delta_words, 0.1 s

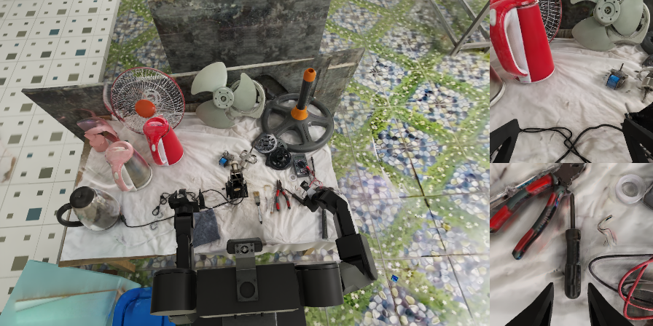R 272 1330 536, -38 86 33, 67 1 74, 32. L -260 1189 517, -6 34 94, 100 0 6, 99. Camera 1385, -1 87 49, 100 1 0

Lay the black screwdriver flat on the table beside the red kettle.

R down 5 away 3 tipaway 0 open 1 L close 1
